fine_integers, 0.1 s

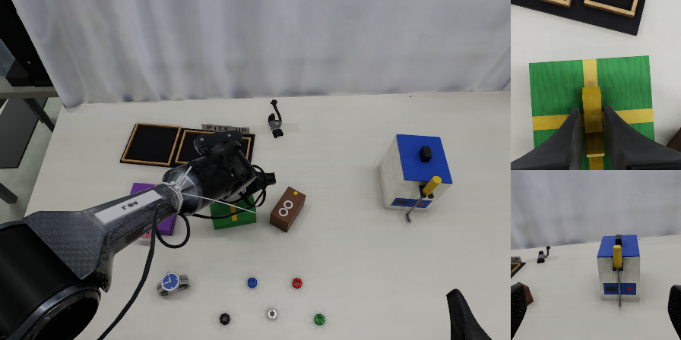R 184 -281 215, 98 10 -14, 8 -99 -11, 99. L 407 84 81, 37 9 -93, 25 -97 0, 12. Camera 75 18 655, 56 3 -83, 5 -100 0
18389,-28081,21510,-22734,158,-19588,9940,40721,8367,8116,-30124,-3755,-5901,1165

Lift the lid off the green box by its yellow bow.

19560,-26521,21213,-23065,-663,-18617,9940,40567,8802,10133,-30135,-3725,-5904,21
